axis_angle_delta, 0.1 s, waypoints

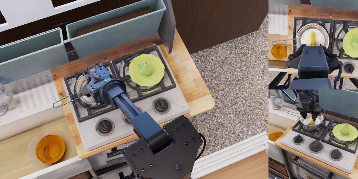R 323 58 73, 32 3 -95, 9 -100 0, 36. Camera -32 90 831, 38 -14 -91, -35 -94 0

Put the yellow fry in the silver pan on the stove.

position: -1.3 -0.3 2.6; rotation: -0.28 -0.96 -0.06 0.9; gripper: 5.6
